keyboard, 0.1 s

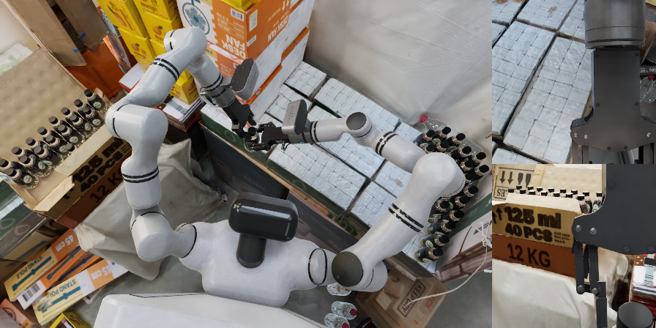R 25 826 435, -79 58 22, 28 1 96, 46. L 10 776 439, 45 88 -14, -30 -1 -96, 44. Camera 1073, 0 92 39, 100 0 0

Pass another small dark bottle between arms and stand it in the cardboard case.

R> a1 x44 L> d1 f1
